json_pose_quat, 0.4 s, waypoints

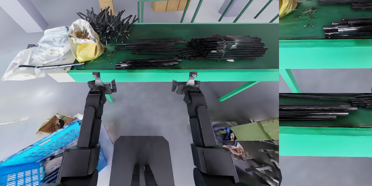R 560 -237 145, 92 -1 -38, 0 -100 3, 99. L 558 233 148, 94 2 -35, 2 -100 -1, 99. Base. Camera 220 25 586, 50 0 -87, 0 -100 0
{"right": {"position": [0.560, -0.237, 0.145], "rotation": [0.014, 0.831, 0.010, 0.556], "gripper": 0.099}, "left": {"position": [0.558, 0.233, 0.148], "rotation": [0.011, -0.822, -0.002, -0.569], "gripper": 0.099}, "base": [0.000, 0.000, 0.000]}

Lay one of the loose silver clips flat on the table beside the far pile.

{"right": {"rotation": [0.015, 0.831, 0.009, 0.556]}, "left": {"gripper": 0.100}, "base": [0.020, 0.000, 0.000]}
